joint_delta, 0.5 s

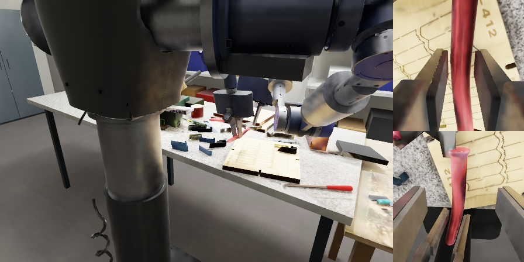R joints 148 -99 -90 -67 9 132 32, 458 -85 173, -17 11 -98, -6 -99 -10, 46. L joints -2 91 15 -84 -85 65 89, 398 -69 129, 10 -16 -98, 21 97 -13, 18. Camera -393 -412 503, 76 51 -39, 56 -83 1

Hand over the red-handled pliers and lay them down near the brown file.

R463494478479487463506499 L499500501501499502500482
